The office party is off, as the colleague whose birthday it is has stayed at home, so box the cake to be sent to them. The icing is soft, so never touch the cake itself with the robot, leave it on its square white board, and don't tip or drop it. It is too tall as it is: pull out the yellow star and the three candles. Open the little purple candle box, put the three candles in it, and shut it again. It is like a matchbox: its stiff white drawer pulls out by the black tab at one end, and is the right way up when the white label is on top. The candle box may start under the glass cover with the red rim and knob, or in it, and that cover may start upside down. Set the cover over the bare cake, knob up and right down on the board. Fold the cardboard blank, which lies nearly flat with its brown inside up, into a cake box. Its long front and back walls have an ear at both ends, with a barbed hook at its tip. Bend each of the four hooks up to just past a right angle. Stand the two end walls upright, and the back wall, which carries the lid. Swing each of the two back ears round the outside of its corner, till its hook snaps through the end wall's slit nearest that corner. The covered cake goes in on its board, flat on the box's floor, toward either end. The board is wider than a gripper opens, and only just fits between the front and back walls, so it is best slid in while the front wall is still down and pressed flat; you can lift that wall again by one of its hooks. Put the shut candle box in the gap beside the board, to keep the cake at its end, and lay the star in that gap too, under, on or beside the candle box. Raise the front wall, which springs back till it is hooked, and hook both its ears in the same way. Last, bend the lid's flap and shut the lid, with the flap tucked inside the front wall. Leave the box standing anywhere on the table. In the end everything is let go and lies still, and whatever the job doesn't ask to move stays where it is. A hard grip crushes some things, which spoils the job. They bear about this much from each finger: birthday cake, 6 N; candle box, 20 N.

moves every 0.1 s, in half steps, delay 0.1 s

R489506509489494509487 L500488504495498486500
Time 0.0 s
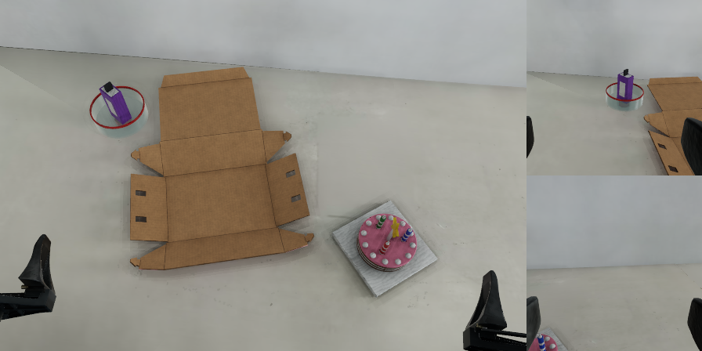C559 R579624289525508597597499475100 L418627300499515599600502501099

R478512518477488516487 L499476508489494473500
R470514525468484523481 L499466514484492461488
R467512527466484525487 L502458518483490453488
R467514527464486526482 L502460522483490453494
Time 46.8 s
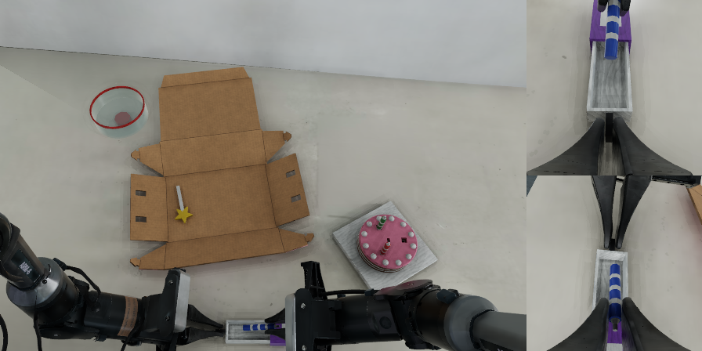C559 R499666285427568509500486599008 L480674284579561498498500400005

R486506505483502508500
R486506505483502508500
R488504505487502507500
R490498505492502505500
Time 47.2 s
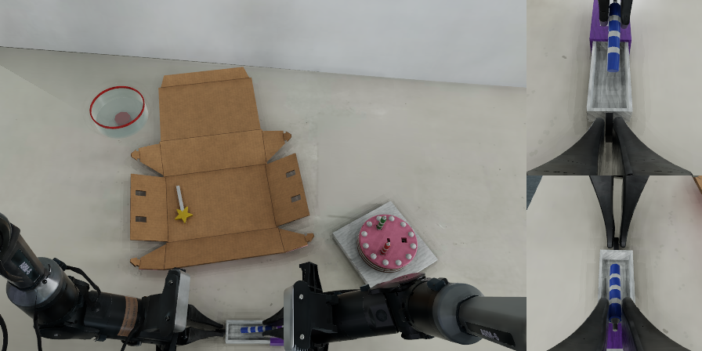C559 R498668284426567503502497600008 L480674284579561498498500400005

R491494507
R491490507
R491490507
R491492507
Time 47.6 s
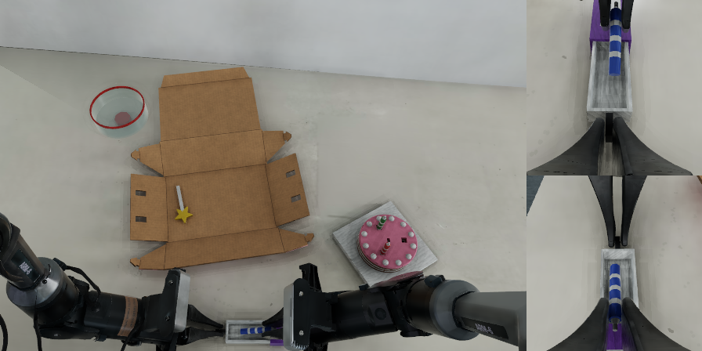C559 R498669284426567502503500600008 L480674284579561498498500400005

R491492507
R492492505
R494494503
R496498500
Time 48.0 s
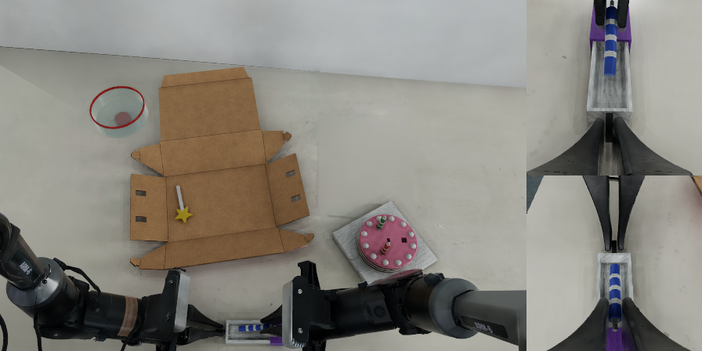C559 R498668285425566503503499600008 L480674284579561498498500400005

hold
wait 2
R496510500
R494518499
R494516501
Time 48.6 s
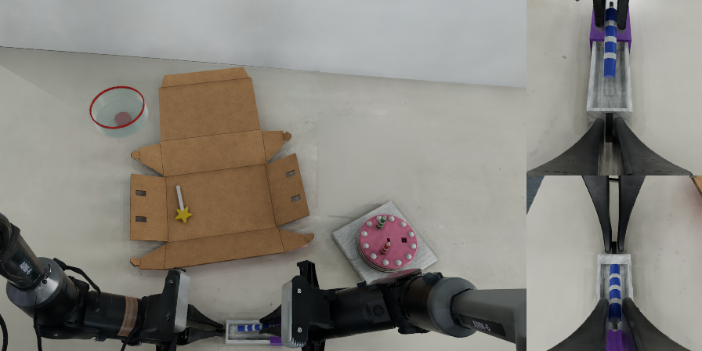C559 R497669285425566502502500600008 L480674284579561498498500400005

R494516501
R494516501
R492516501
R494512501
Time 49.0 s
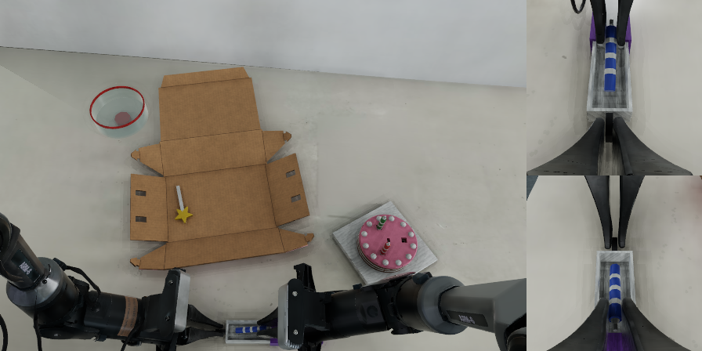C559 R496672285425566502502500600008 L480674284579561498498500400005

R492508501
R488506501
R484506502
R488504503
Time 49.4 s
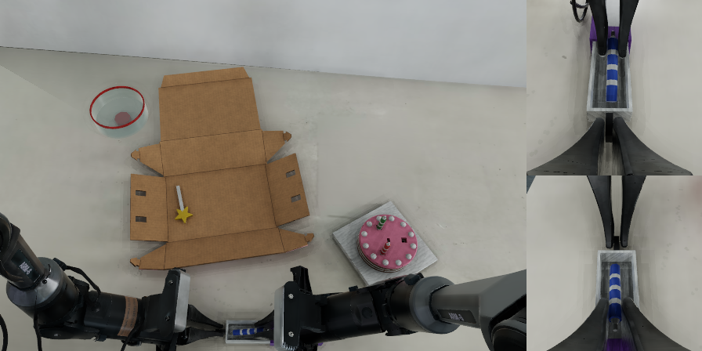C559 R495673285425566502502500600008 L480674284579561498498500400005

R494502503
hold
hold
hold
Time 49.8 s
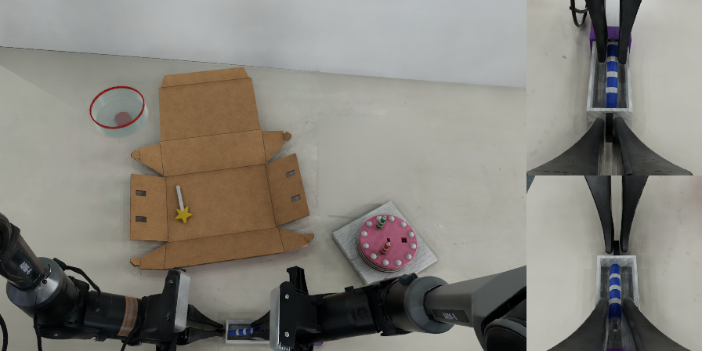C559 R494674285425566502502500600008 L480674284579561498498500400005

R500502502502500500514
R500502502500500500510
R500502502500500500505
hold
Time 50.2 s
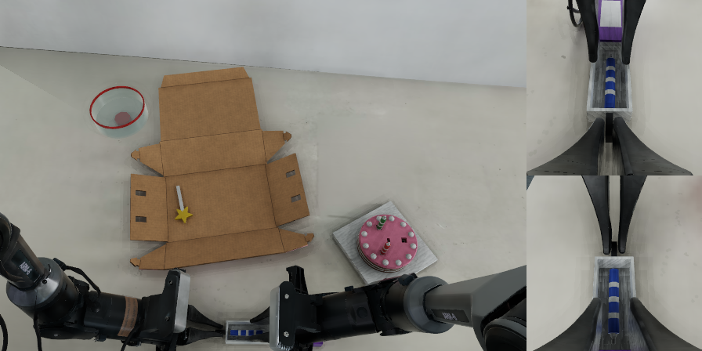C559 R494674285425566502502499600017 L480674283579561498498500400005

hold
hold
R500478500
R500456500
R509452505516498496500
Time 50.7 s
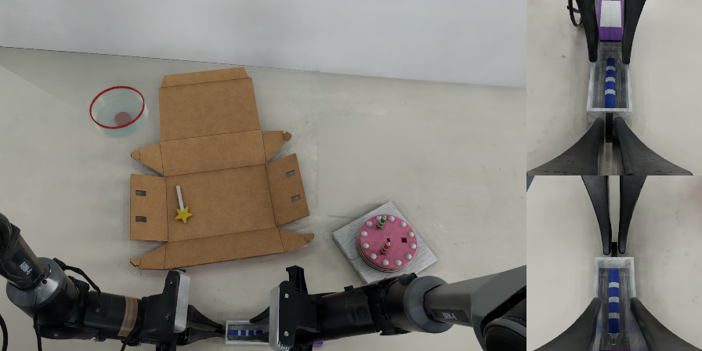C559 R493673285425566502503500600017 L480674283579562498498500400005

R515458511531496491500
R526470516543496486500
R536478515546496481500
R542482518546498477500
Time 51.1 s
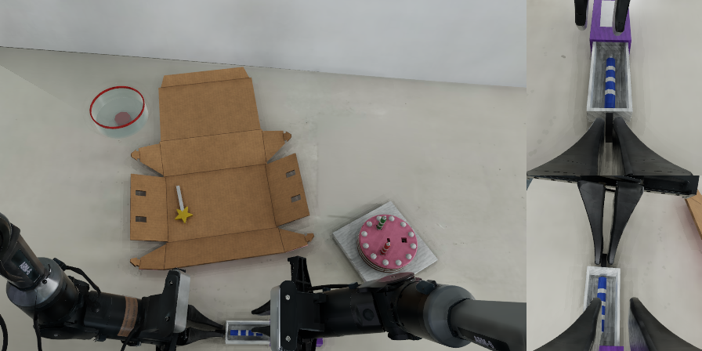C559 R495666287427568511500484599017 L480674283579562498498500400005

R542484522544498478500
R545486524542500476500
R547486524542500474500
R549486523539498470513
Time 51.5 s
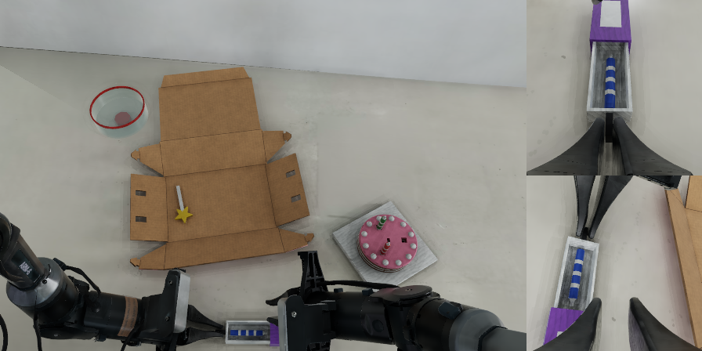C559 R501663291435571526494461592017 L480674283579561498498500400005

R551486525539498468513
R555486525535498466507
R557486525535498464500
R559486526530500461500
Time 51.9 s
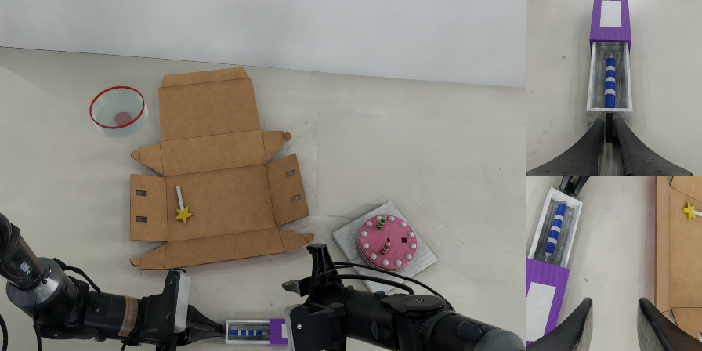C559 R508660296446574540484444581028 L480674283579561498498500400005

R559488526528498457500
R561486530524498455500
R560480534522496454500
R560478534515498452500
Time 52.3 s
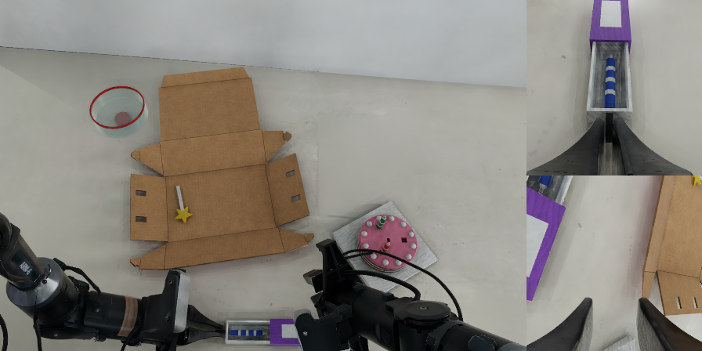C559 R517659300463578551468438572028 L480674283579561498498500400005

R559478532509500453500
R561480530503502453500
R563480532500502454500
R563484530491504453500
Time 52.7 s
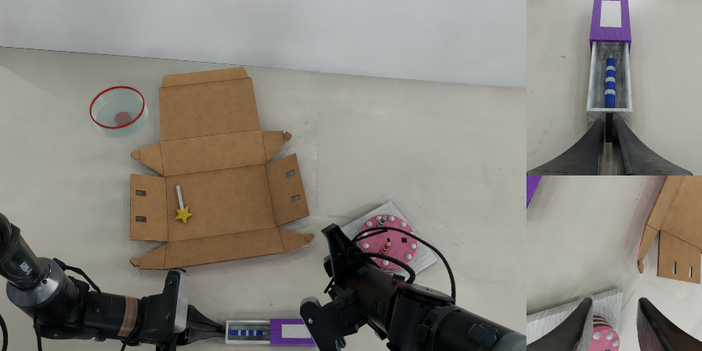C559 R526656306483582555452445568028 L480674283579561498498500400005

R567490528485506453500
R569492527477508454500
R569494525474508456500
R569494523468508461500
